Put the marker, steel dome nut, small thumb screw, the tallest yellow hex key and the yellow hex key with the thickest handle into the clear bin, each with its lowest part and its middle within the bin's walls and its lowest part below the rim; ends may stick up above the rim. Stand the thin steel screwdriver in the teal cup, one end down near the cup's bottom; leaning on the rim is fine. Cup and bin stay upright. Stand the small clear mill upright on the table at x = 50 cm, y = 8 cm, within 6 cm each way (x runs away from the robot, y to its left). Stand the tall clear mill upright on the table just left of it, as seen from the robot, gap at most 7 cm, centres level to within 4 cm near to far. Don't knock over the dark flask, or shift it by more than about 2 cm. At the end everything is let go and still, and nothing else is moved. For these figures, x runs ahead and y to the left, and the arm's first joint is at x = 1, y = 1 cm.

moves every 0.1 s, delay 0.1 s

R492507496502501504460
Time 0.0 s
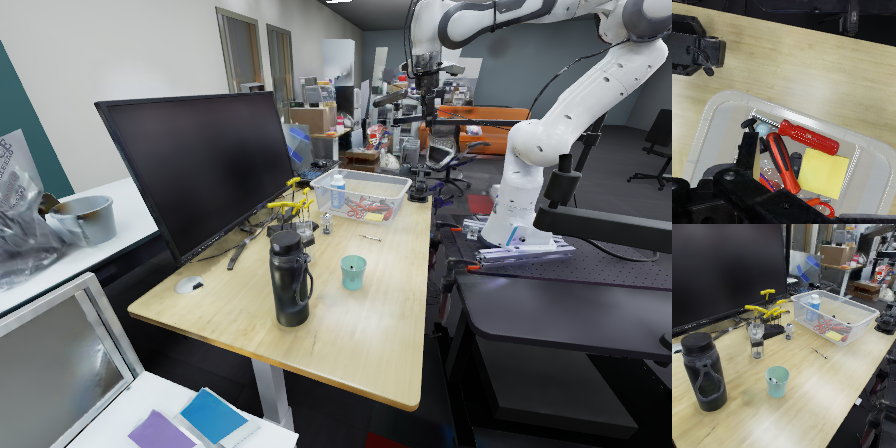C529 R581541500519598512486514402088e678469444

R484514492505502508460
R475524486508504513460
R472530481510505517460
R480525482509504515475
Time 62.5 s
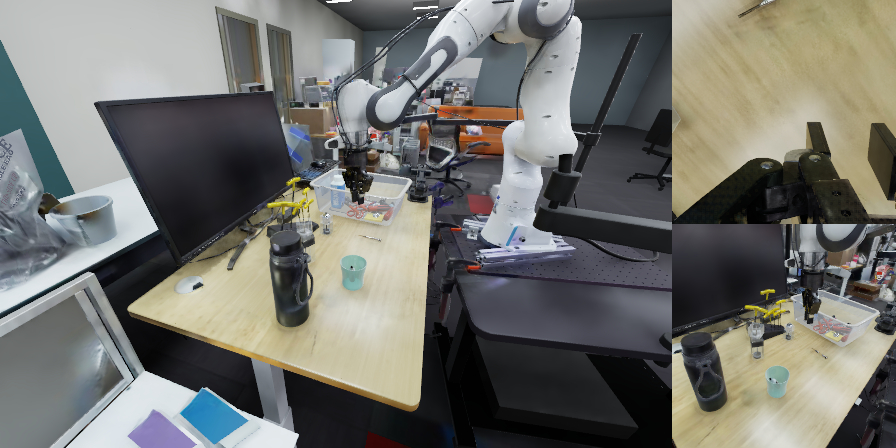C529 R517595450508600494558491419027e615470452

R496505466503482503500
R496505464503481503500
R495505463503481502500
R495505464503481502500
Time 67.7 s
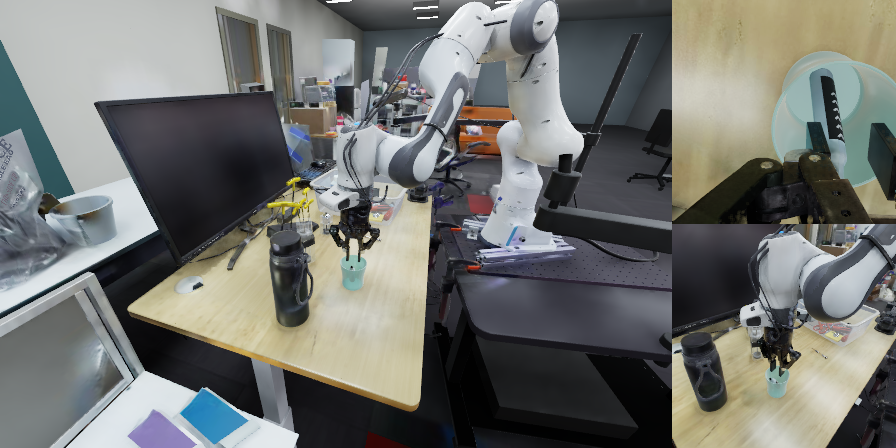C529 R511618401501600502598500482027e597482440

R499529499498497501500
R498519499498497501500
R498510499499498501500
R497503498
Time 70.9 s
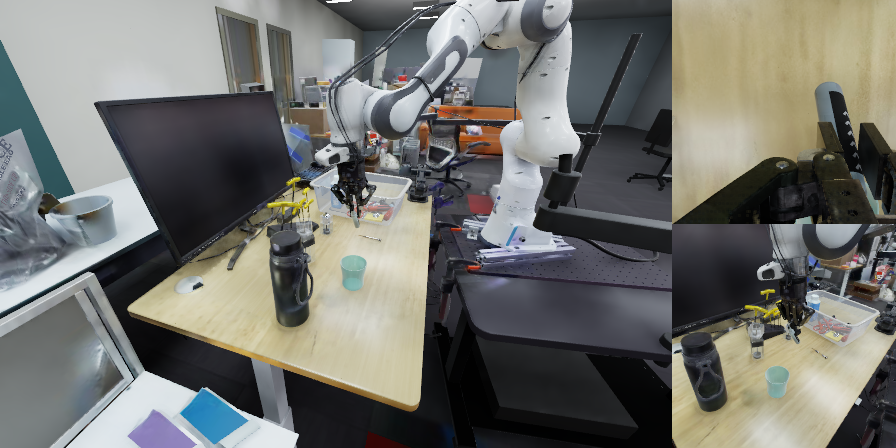C529 R515594430514599506593489464016e609472448

R518483527500510495490
R518484528500511495490
R519484530501512494490
R522483535501513493490
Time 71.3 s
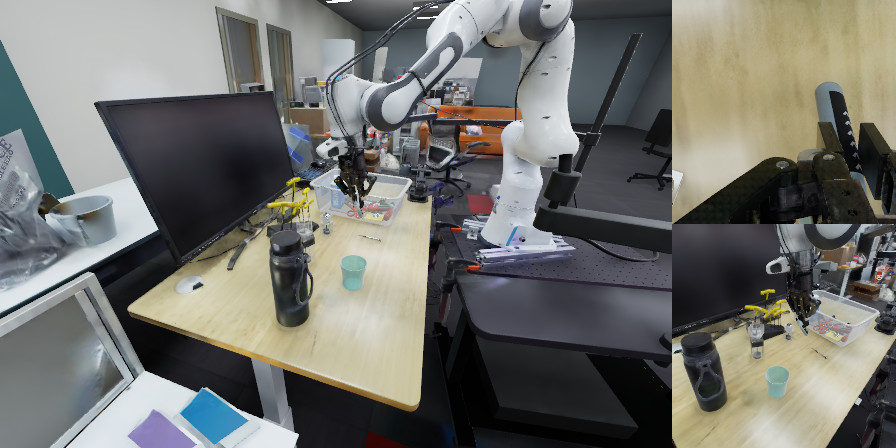C529 R518591441520598507588486456016e611471450

R518485526500511495490
R517484528500511496490
R518484529501512495490
R520484535501514494490
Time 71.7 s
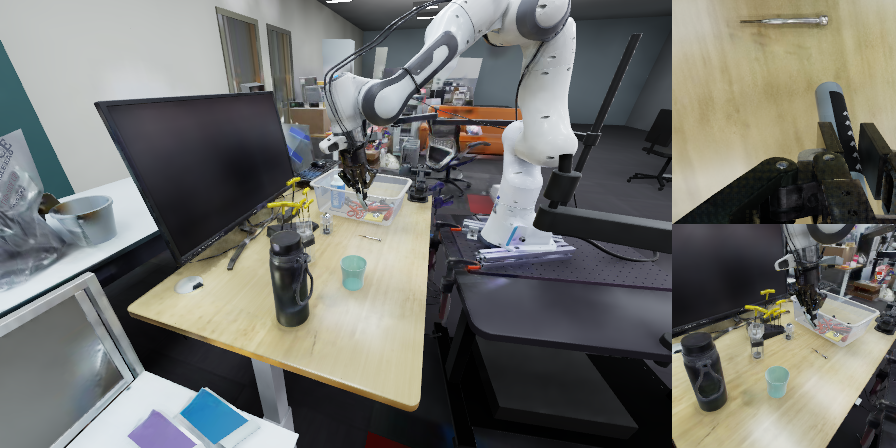C529 R522589452525597507583482447016e612471452

R516485526501511495490
R516486528501511495490
R517487530501511495490
R519487535502513494490
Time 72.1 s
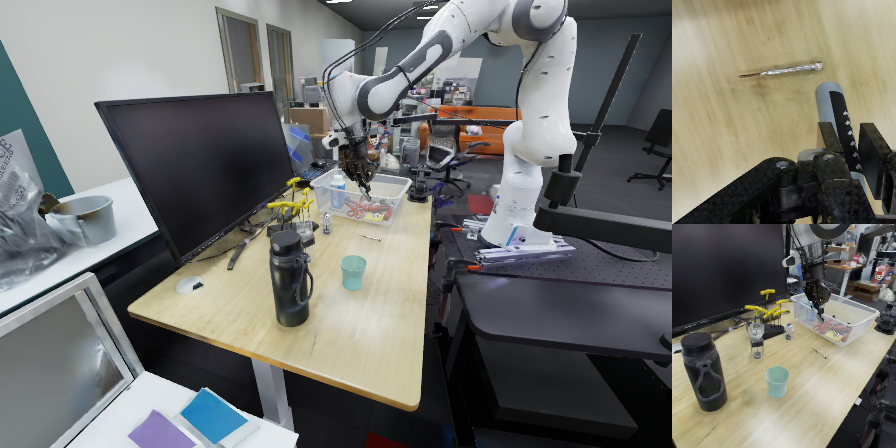C529 R526587463530595506577479439016e613471454

R515489527502510496490
R515491530502510496490
R516494532503511495490
R518495538503512494490
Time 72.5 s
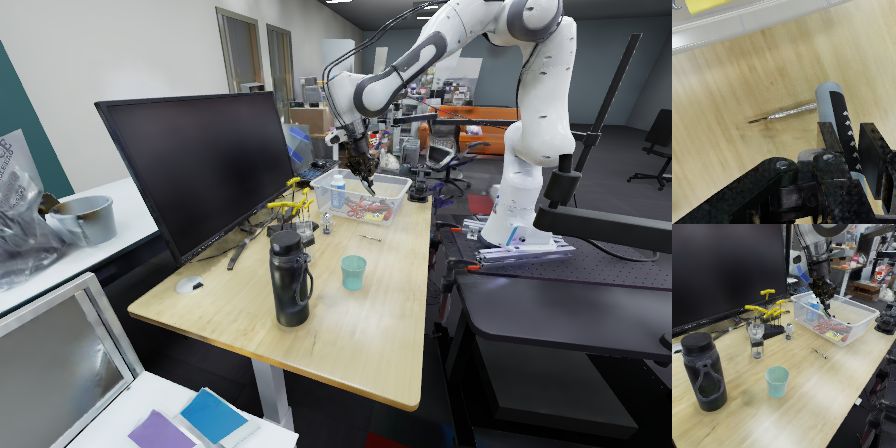C529 R530586473535594504570477432016e613471456

R514495530503509495490
R513500532503509495490
R512506533503509494490
R513510538504510493490
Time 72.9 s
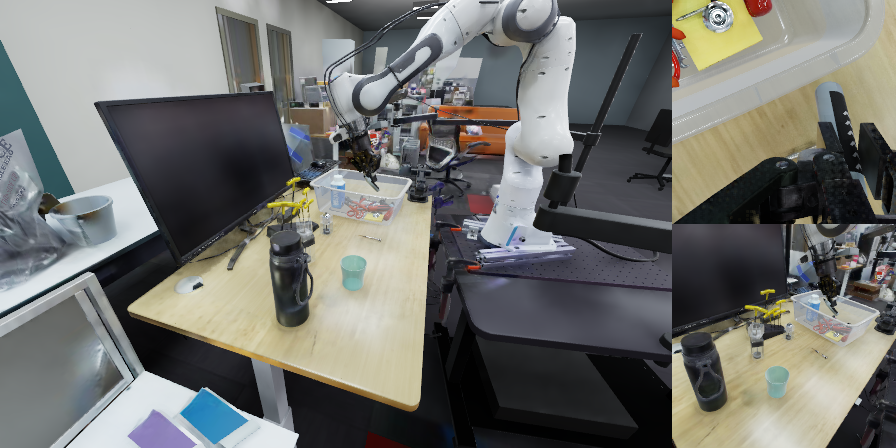C529 R534586484538592503563476426016e613471458

R510509530503508494490
R509514530503508494490
R509518530503508494490
R510522534503509494490
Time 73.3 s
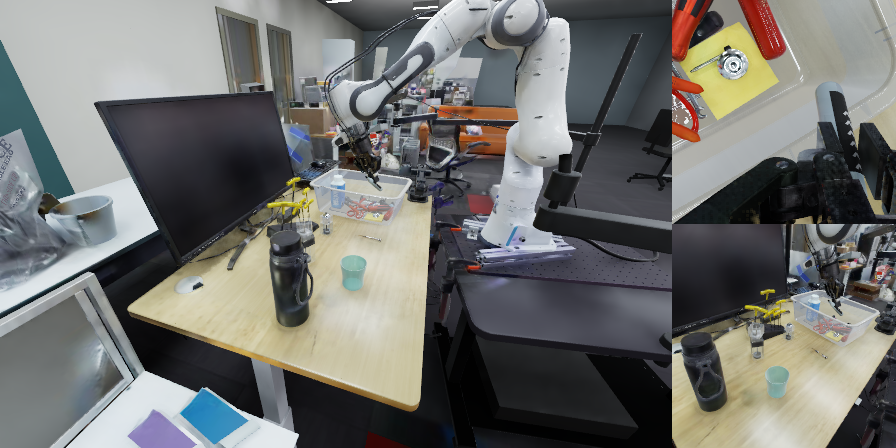C529 R538591494542591502556475421016e610473461

R507517526502507496490
R505521526502506496490
R504526525502506497490
R505531528502506497490
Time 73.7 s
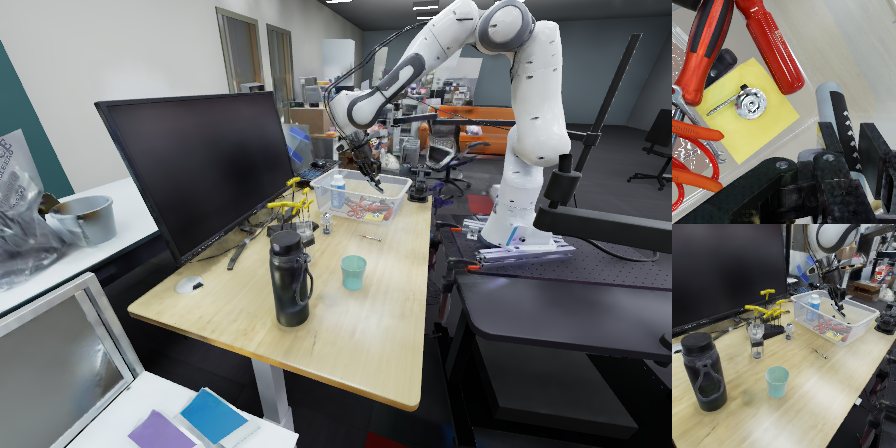C529 R541598502546589500550473418016e605476465

R504525522502505497490
R503530520502505497490
R501533518502504498490
R501536517502504498490
